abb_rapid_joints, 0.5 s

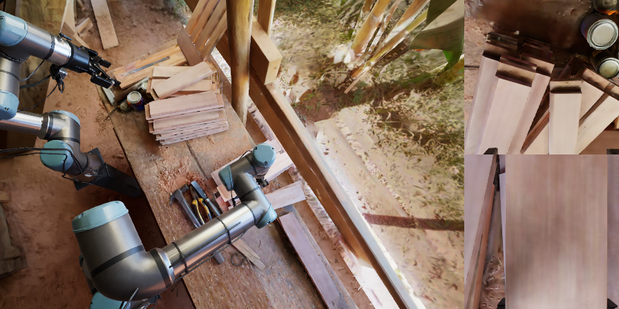R joints 92 -59 82 -113 -90 2, 676 -154 102, -1 1 -100, 0 100 1, 72. L joints 73 -126 113 -103 -82 -16, 375 367 402, 46 1 -89, 0 100 0, 88. Camera 481 -303 1100, 15 27 -95, 87 -50 0
T_ROB_R: MoveAbsJ [91.6,-58.6,81.8,-113.1,-89.5,1.7], vmax, fine, tool0;
T_ROB_R: g_MoveTo 71.8;
T_ROB_L: MoveAbsJ [72.6,-126.0,112.9,-103.3,-81.7,-15.7], vmax, fine, tool0;
T_ROB_L: g_MoveTo 87.6;

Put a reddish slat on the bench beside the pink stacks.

T_ROB_R: MoveAbsJ [102.2,-67.8,95.7,-121.4,-82.2,22.5], vmax, fine, tool0;
T_ROB_R: g_MoveTo 31.4;
